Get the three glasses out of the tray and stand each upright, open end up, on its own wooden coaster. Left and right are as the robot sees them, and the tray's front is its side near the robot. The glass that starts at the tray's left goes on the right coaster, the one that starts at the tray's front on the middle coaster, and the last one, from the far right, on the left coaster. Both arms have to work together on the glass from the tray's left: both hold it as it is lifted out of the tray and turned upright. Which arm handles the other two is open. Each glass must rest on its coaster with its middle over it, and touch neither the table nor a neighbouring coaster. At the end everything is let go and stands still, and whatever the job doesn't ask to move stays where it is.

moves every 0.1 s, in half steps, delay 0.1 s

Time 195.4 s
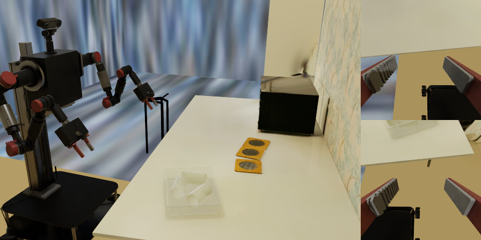C520 R391677624557580480467500406070e310676643 L456677802555581480466500406070e383676839 E500517

R500464500e504462499 L500464500e496464501
R500464500e504462499 L500464500e496466501
R500478500e504476499 L500478500e498480501
R500494500e504490499 L500494500e496494501
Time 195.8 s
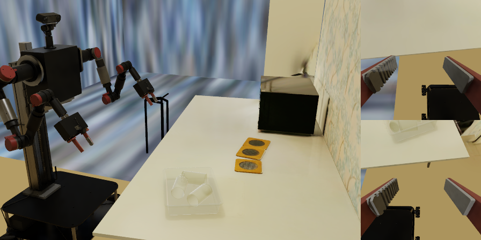C520 R391670624557580480467500406070e310670643 L456671802556581480466500406070e383669839 E500517

Re504498501 Le497500503
Re504496501 Le499500503
Re504496499 Le498500501
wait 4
E500655
E500655
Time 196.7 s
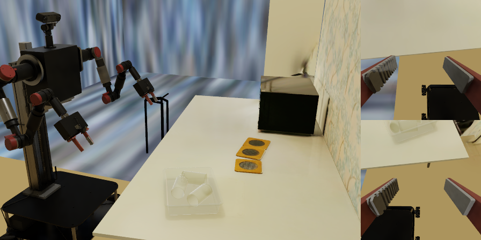C520 R391670624557580480467500406070e310669643 L456670802555581480466500406070e383669839 E500521

E500611
E500541
E500506
hold
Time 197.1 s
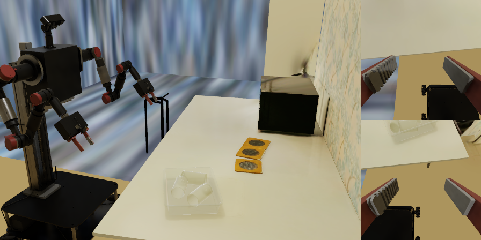C520 R391670624557580480467500406070e310669643 L456670802555581480466500406070e383669839 E500548

hold
B505501498
B510501495
B515502494
B518502493
B519503492
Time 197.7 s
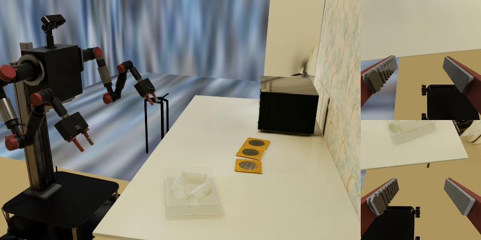C520 R392670623557580480466500406070e311669642 L458670801555581479465500406070e386669838 E500548

B518503492
B518503492
B518503492
B518503492
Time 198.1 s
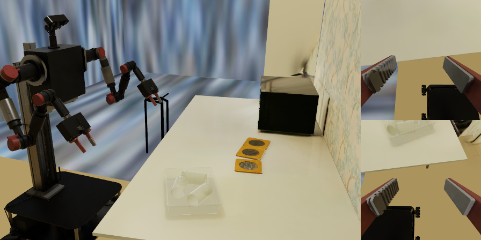C520 R395670620557580479464500407070e314669641 L464670797555581478463500407070e392669836 E500548

B519503492
B519504492
B519504492
B518504492
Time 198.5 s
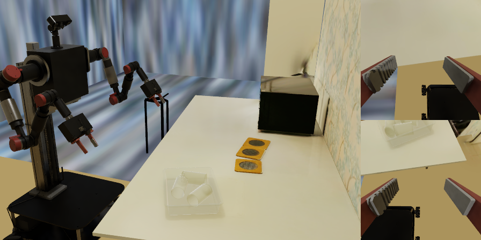C520 R398670618556580478463500407070e317669640 L469670794555581478462500407070e398669833 E500548

B518503492
B518503492
B518503492
B518503492
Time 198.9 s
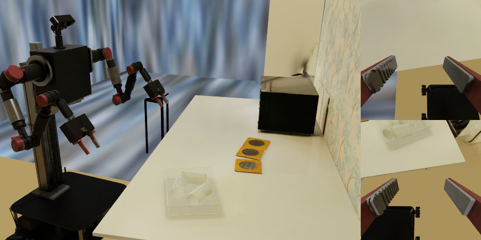C520 R401670616556580477462500408070e320669639 L475670790554581477461500408070e404669831 E500548

B518503492
B518503492
B519503491
B519503491
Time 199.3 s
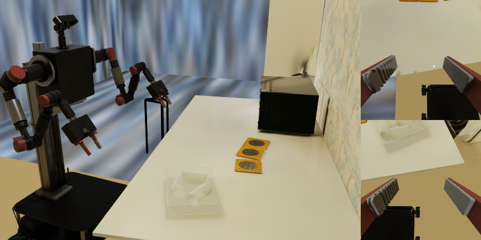C520 R403670613556580476460500408070e323669637 L480670786554581476459500409070e409669828 E500548

B519503492
B518504492
B518504492
B518504492
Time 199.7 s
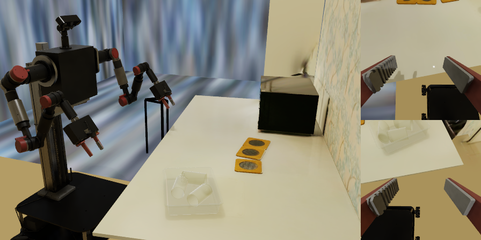C520 R406670610555580475459500409070e326669636 L485670782554581475458500409070e415669825 E500548

B518503492
B518503492
B518503492
B519503492
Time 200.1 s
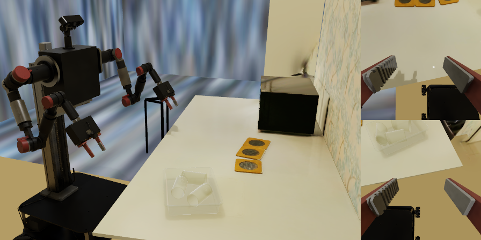C520 R408670608555580474458500409070e329669635 L490670779553581474456500410070e421669823 E500548

B519503492
B519503492
B518503492
B518503492
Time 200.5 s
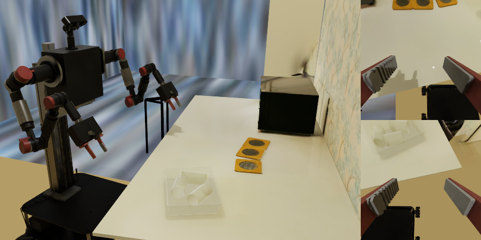C520 R411670605555580473456500410070e332669633 L496670774553581474455500411070e428669819 E500548

B518503492
B518504492
B518504492
B518504492
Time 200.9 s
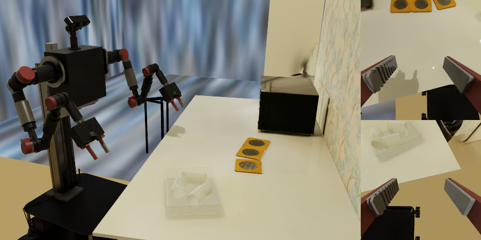C520 R414670602554579473455500411070e335669631 L501670770552581473454500411070e433669816 E500548

B518503491
B519503492
B519503492
B519503492
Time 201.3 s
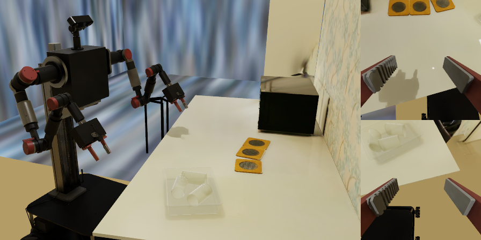C520 R416670600554580472453500412070e338669630 L505670766552581472452500412070e439669814 E500548

B518503492
B518503492
B518503492
B518502492
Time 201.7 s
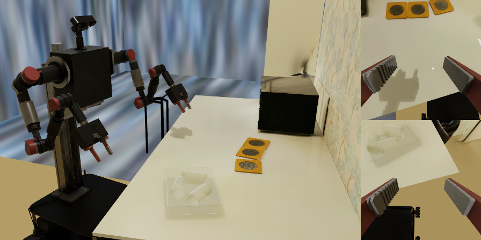C520 R418670597553580471452500412070e341669628 L510670762552581471451500413070e444669811 E500548

B519502492
B519502492
B519502492
B519502492
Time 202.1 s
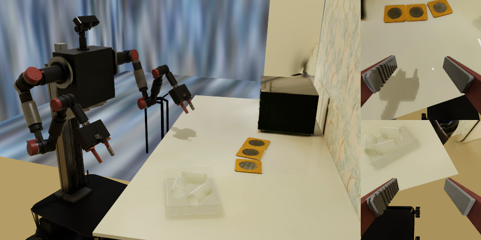C520 R421670594553579470451500413070e344669627 L516670758551581470450500414070e451669807 E500548

B518502492
B518502492
B518502491
B518501492
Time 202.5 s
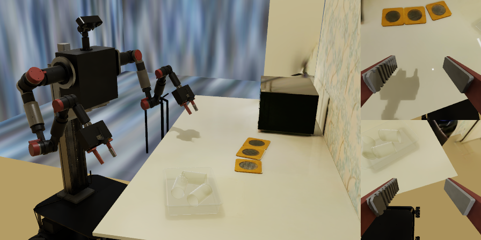C520 R423670591552579470449500414070e347669625 L520670754551581470448500414070e456669804 E500548

B519501492
B519501492
B519501492
B519502492
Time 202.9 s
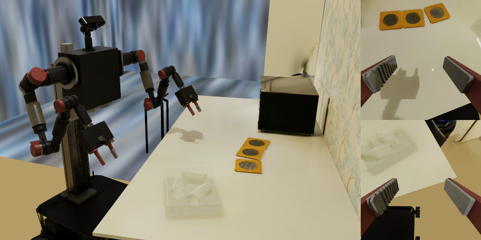C520 R425670588552579469448500415070e350669623 L526670749550581469447500415070e462669800 E500548

B518502492
B518502492
B518501492
B518501492
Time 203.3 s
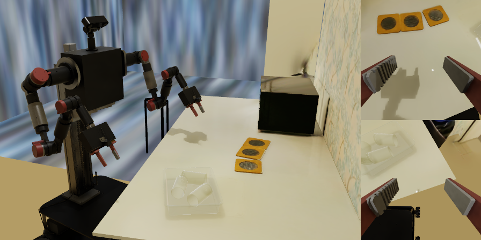C520 R427670586551579468447500415070e352669622 L530670745550581468446500416070e467669797 E500548

B519501492
B519502491
B519502492
B519502492
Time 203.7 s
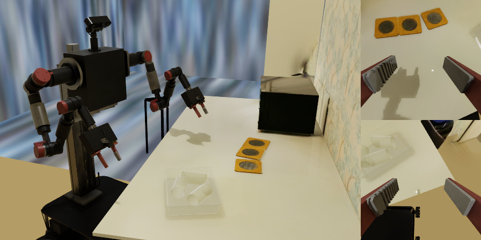C520 R429670583551579467445500416070e355669620 L534670741549581467444500417070e472669794 E500548

B519501492
B518501492
B518501492
B518502492
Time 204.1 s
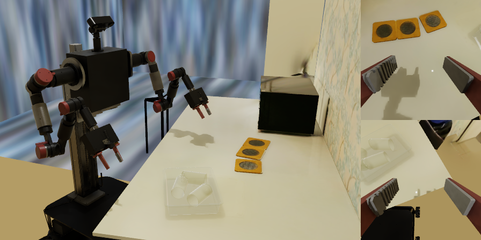C520 R432670579550579466444500417070e357669618 L539670736549581467443500418070e477669790 E500548

B519502492
B519502492
B519501492
B519501492
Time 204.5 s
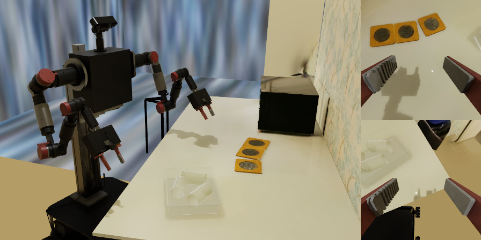C520 R434670577550579466443500418070e360669616 L543670731548581466442500419070e483669786 E500548

B518501492
B518502492
B518502492
B519502491
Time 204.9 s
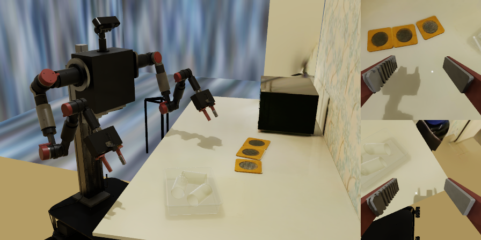C520 R436670573549579465442500419070e363669614 L547670726548581465441500419070e488669782 E500548

B519502492
B519501492
B519501492
B519501492
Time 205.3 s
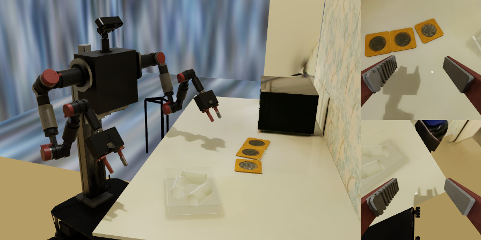C520 R438670570549579464440500420070e365669612 L552670722547581464440500420070e493669778 E500548

B519502492
B518502492
B518502492
B518502492
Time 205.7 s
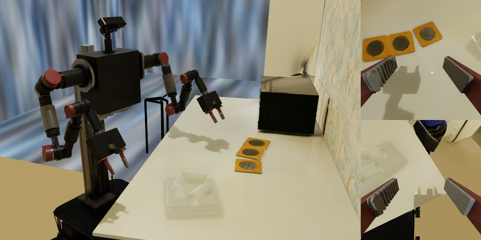C520 R440670567548579463439500421070e368669610 L556670717547581464438500421070e498669774 E500548

B519501492
B519501492
B519501492
B519502492
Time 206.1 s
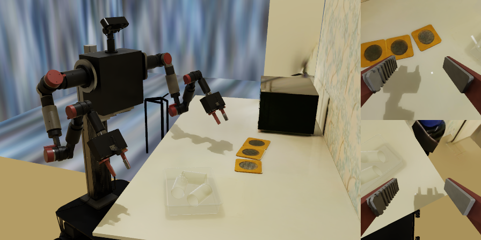C520 R441670564548579463438500421070e370669608 L560670712546581463437500422070e503669770 E500548

B519502492
B519502492
B519502491
B518501491
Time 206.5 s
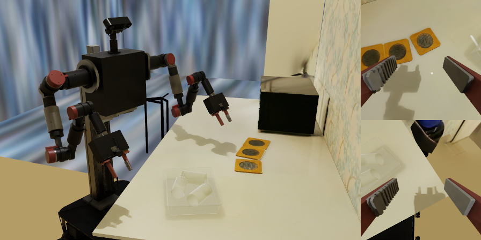C520 R444670560547579462437500423070e373669606 L565670706545581462436500423070e509669766 E500548

B518501492
B518501492
B519502492
B519502492
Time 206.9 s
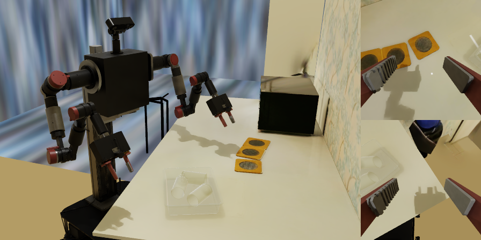C520 R445670557547579461436500423070e375669604 L568670701545581462435500424070e513669762 E500548

B519502492
B519502492
B519502492
B519502492
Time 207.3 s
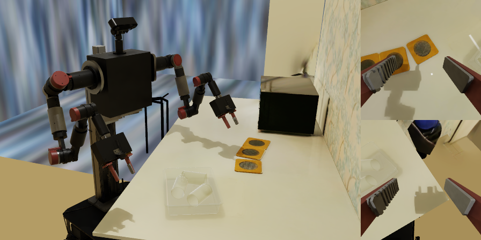C520 R447670554546579460434500424070e378669602 L572670696544581461434500425070e518669758 E500548

B519502492
B518501492
B518501492
B518501492
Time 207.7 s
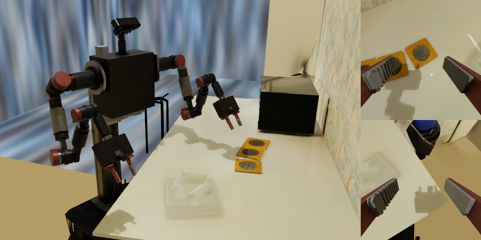C520 R449670551545580460433500425070e380669599 L576670691544581460432500426070e523669753 E500548

B519502492
B519502492
B519502492
B519502492
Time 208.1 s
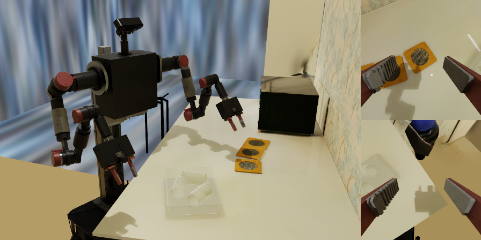C520 R450670548545580459432500426070e383669597 L580670686543581460431500427070e527669749 E500548

B519502491
B519502491
B519501492
B514501494
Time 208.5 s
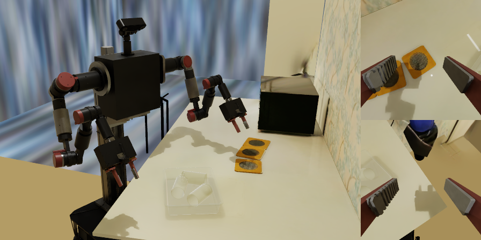C520 R452670544544580458431500428070e385669595 L583670680542581459430500428070e532669744 E500548

B509500496
hold
hold
hold
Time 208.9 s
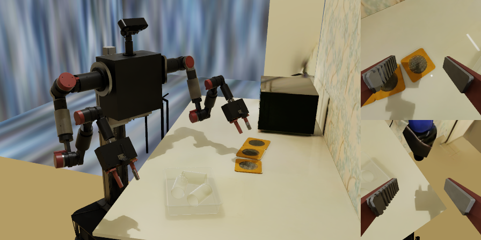C520 R452670542544580458430500428070e387669593 L585670677542581459430500429070e534668741 E500548

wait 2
R508500514501498504500 L489502489503498506500
R518502527501496504500 L479506479503496511500
R539506557503492506500 L454512453507490524500
R554512581506486509500 L433518434514484537500
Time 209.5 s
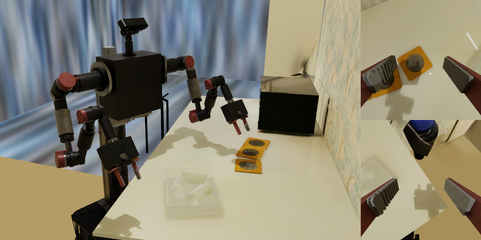C520 R455671547542581460432499427070e389668594 L582672674537585462432497427070e534667735 E500548

R566512595506482509500 L420518419514482543500
R568514601507484510500 L416520414514482545500
R571514604507482510500 L417520416515484544500
R568512601504482510500 L423516422514482543500
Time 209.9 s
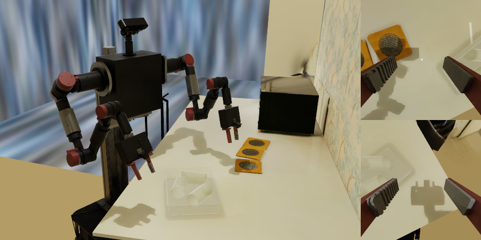C520 R468674567541586469441498419070e399667600 L565677658513596476445486417070e528658713 E500548

R571512604506482511500 L424516423512484541500
R571512604507482510500 L427516426512486538500
R571512604506482509500 L430520431512486535500
R570514605507482510500 L433520434511486534500
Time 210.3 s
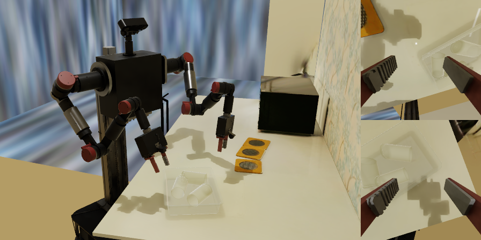C520 R485678591537591479454498411070e413663610 L547683640483598487463481409070e523645698 E500548

R570514605506482511500 L437530441510486530500
R570512605506482511500 L440540444508488528500
R570514602506482509500 L454552464506494517500
R570516602506482509500 L468558481
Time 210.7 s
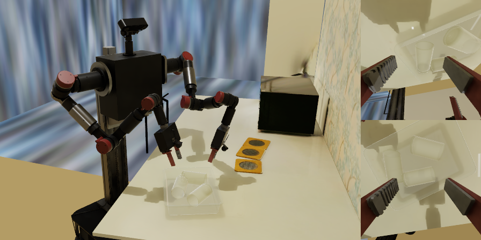C520 R498681611532594487465499406070e422658619 L536690630466594490474481405070e522639693 E500548

R567532591504484510500 L482544493
R567542585506486509500 L487528498
R548554548504492504500 L494512500
R531562514 Le513506507
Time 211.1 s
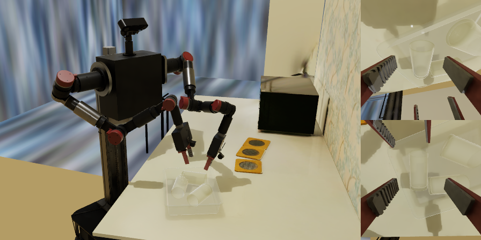C520 R514690630528596494476501403070e430651627 L532698629465593491475481405070e521640693 E500548

R516546499 Le515504507
R507530499
R504514499
Re502498490
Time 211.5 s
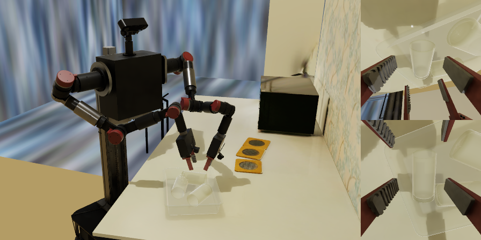C520 R515697630527596494476501403070e430652628 L532698629465593491475481405070e522641694 E500548

hold
hold
hold
hold
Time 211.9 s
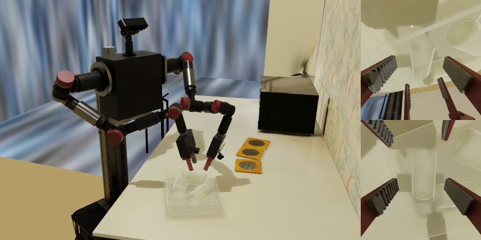C520 R516698630527596494476501403070e430652627 L532698629465593491475481405070e522641694 E500548

R499508499 L497508497
R499518496 L494518494
R503538492500504500500 L487536490
R506554489 L483552489499502501500
R509554492 L483552491
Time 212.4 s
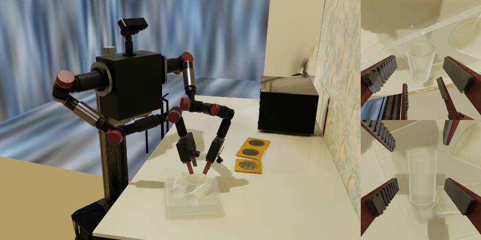C520 R516703629528596494474501403070e429653627 L530704627465593491475481405070e521642695 E500548

R510552493 L482548496
R510540496 L484538496
R509532497 L487532496
R506520500 L493520499
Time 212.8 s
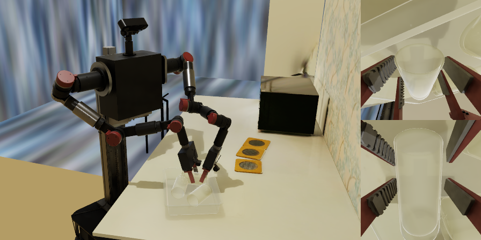C520 R518714627527596493474501404070e428654627 L527714626464593490475480405070e520643695 E500548

R503512500 L496512499
R503504500 L497504500e511500503
Le511500503
hold
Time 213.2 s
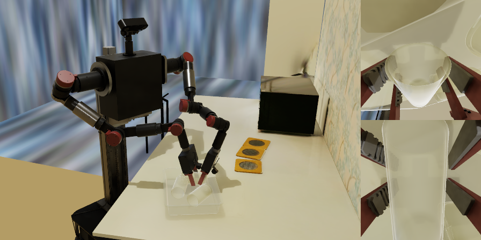C520 R518716627527596493473501404070e428654627 L525716625464593490474480405070e521644696 E500548

hold
hold
R500500500500500500494 L500500500500500500494
R500500500500500500494 L500500500500500500494
R500500500500500500488 L500500500501500499488
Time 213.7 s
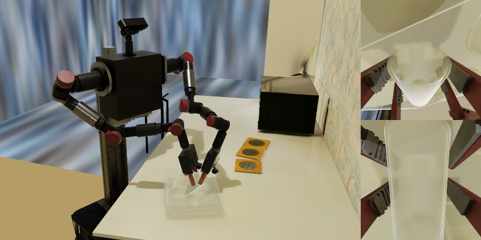C520 R518716627527596493473501404067e428654627 L525716625464593490474480405067e521644696 E500548

R500500500500500500488 L500500500500500500488
R499500499499502501488 L500498500500500500488
R500500500500500500494 L500500500500500500494
R500498500500500500494 L500500500500500500494
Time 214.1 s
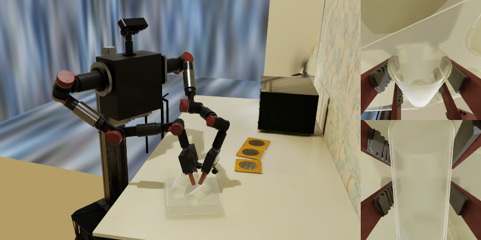C520 R518716628527596493473501404061e428653627 L525716625464593490474480406062e521644696 E500548

R500498500500500500494 L500498500500500500494
R500500500500500500504 L500498500500500500504
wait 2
R500490500 L500490500
R500482500 L500482500
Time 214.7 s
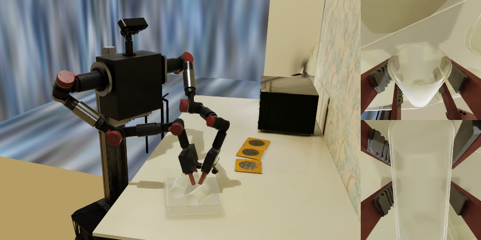C520 R518716628527596494473501404061e428653627 L525716625464593490474480405062e521644696 E500548

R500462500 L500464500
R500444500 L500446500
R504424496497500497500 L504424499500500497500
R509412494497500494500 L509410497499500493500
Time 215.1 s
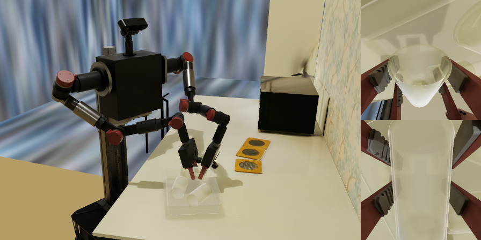C520 R518707627527596493473500404061e429652627 L525706626465593491474481405061e520643695 E500548

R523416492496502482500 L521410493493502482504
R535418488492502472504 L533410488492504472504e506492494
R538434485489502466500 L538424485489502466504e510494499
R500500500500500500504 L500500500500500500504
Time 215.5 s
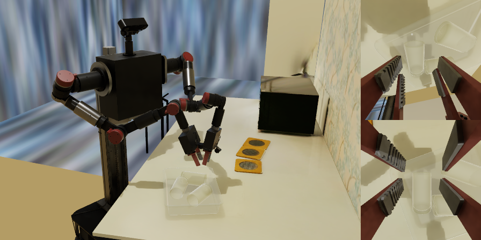C520 R524688625542590488473500404054e430651626 L531687623480597486470480407053e520641693 E500548

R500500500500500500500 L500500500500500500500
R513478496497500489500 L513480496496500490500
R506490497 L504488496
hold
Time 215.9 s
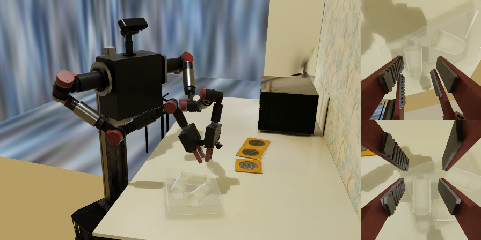C520 R526686625546588487473500404050e429652626 L532685622483597484469480407049e520641693 E500548

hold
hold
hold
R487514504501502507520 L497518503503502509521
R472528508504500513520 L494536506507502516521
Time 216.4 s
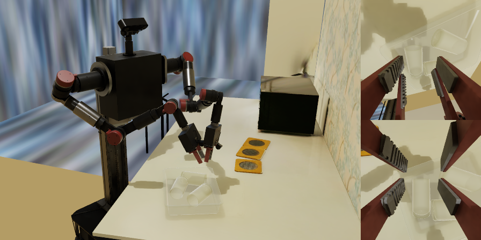C520 R525687625545589487473500404054e429653626 L532686623482597485469480407053e521641693 E500548

R456542512507500521512 L494550508508500520513
R442554515510500527500 L493560510507500524500
R456540512507500521500 L494544508504500518500
R476524507504500513500 L496524504504500510500
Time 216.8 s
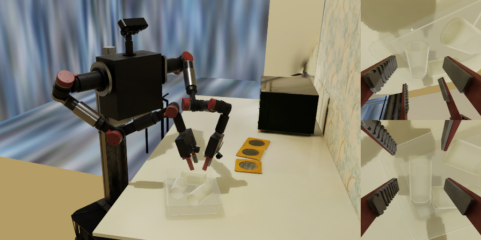C520 R516696627530595491473500404070e429653626 L531697625468594491472481406070e524640694 E500548

R489512503 L499510501
R496502501
hold
hold
